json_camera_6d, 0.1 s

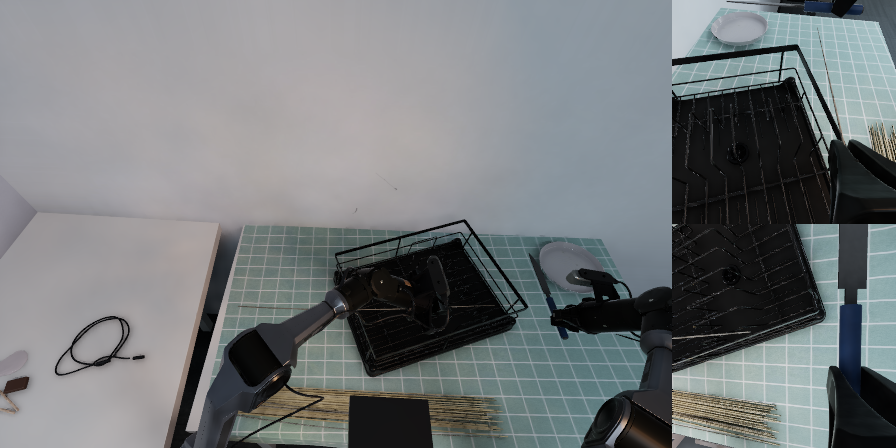R 499 215 773, -21 33 92, 97 17 17, 15. L 244 189 785, 81 34 49, 6 76 -64, 3. Camera 925, 0 -63 -77
{"right": {"position": [0.499, 0.215, 0.773], "rotation": [0.099, -0.931, 0.352, 0.972, 0.166, 0.166], "gripper": 0.015}, "left": {"position": [0.244, 0.189, 0.785], "rotation": [0.590, -0.549, -0.592, 0.065, 0.763, -0.643], "gripper": 0.003}}

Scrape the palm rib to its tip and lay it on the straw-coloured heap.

{"right": {"position": [0.499, 0.215, 0.773], "rotation": [0.099, -0.931, 0.352, 0.972, 0.166, 0.164], "gripper": 0.000}, "left": {"position": [0.220, 0.248, 0.737], "rotation": [0.616, -0.465, -0.636, 0.023, 0.818, -0.575], "gripper": 0.001}}
